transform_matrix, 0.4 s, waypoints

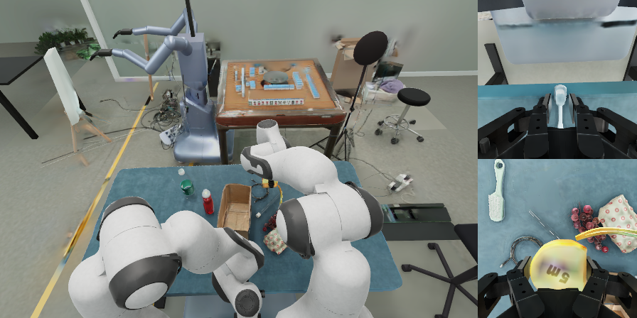R 586 -161 214, 0 -10 -99, -100 -2 1, 65. L 162 -51 25, 33 0 -94, 0 100 0, 24. Camera -117 -55 1086, 69 4 -72, 2 -100 -3
right matrix: 0.020 -1.000 -0.004 0.586 -0.994 -0.019 -0.104 -0.161 0.104 0.006 -0.995 0.214; gripper: 0.065
left matrix: -0.943 -0.001 0.333 0.162 0.000 1.000 0.004 -0.051 -0.333 0.003 -0.943 0.025; gripper: 0.024

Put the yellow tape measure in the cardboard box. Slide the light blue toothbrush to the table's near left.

right matrix: 0.022 -1.000 -0.004 0.584 -0.994 -0.022 -0.104 -0.159 0.104 0.007 -0.995 0.215; gripper: 0.025
left matrix: -0.974 0.004 0.226 0.171 0.004 1.000 0.002 -0.049 -0.226 0.003 -0.974 0.044; gripper: 0.035
